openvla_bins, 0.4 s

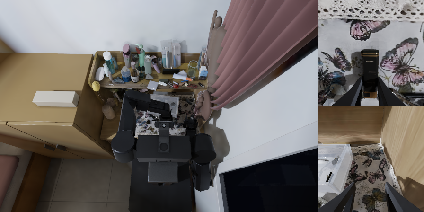R 240 84 1264, 11 -66 75, 99 10 -5, 43. L 60 147 1357, 5 55 83, -100 1 5, 22. Camera 1303, 1 -46 -89

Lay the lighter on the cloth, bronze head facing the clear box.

128 128 128 128 128 128 113 127 133 136 129 134 145 27
